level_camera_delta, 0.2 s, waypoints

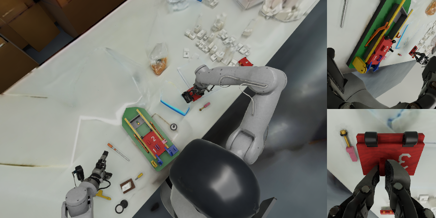R 221 1069 444, 1 100 1, -53 0 85, 8. L -289 948 10, 19 75 64, 5 -66 75, 119. Camera 1186, 0 95 30, 100 0 0

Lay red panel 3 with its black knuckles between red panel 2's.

R436492462499466500492 L500500500500500500501
